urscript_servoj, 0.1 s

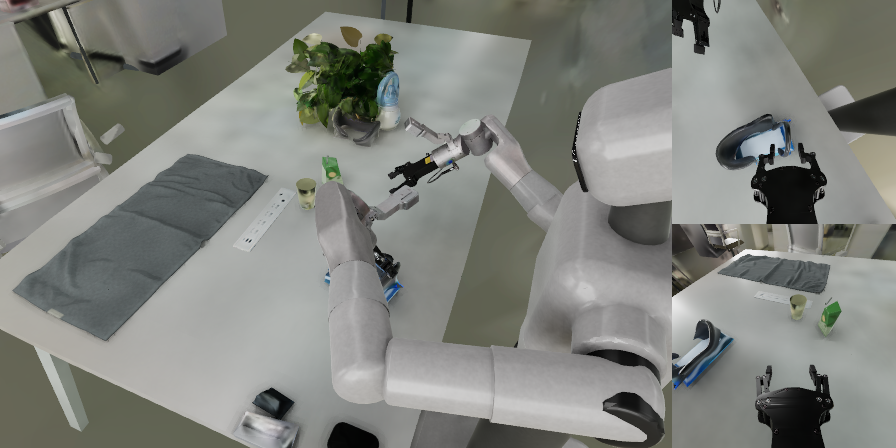R joints 0 26 32 -96 -11 41 67, 460 -437 127, 75 30 -59, 36 -93 -2, 70. L joints -83 12 89 -74 -28 30 -69, 382 -106 141, -22 -43 -88, -89 45 0, 44. Camera 201 592 926, 29 -68 -68, -92 -39 0
servoj([0.0084, 0.4535, 0.5612, -1.6766, -0.1946, 0.7139, 1.1699]) # right
rq_move(0) # right
servoj([-1.4443, 0.2106, 1.5571, -1.2975, -0.4939, 0.5191, -1.2006]) # left
rq_move(94) # left

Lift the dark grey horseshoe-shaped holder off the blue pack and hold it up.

servoj([-1.4026, 0.1713, 1.5752, -1.2813, -0.4829, 0.5168, -1.1634]) # left
rq_move(95) # left
